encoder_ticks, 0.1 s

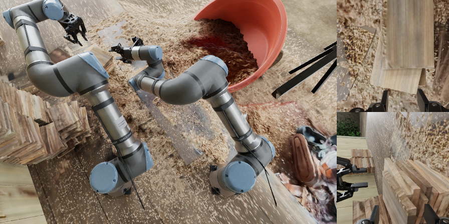R joints -48 -147 -71 15 117 78, 697 338 154, 31 88 -35, -10 -34 -94, 64. L joints -60 -141 -36 -98 83 153, 771 523 183, -2 -15 -99, -84 53 -6, 44. Camera -43 -2 949, 41 1 -91, 0 -100 -2
1501,372,1240,2219,3375,2931,64,1368,446,1636,929,2994,3784,44

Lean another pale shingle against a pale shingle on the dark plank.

1509,343,1277,2208,3379,2948,44,1368,446,1636,929,2994,3784,43
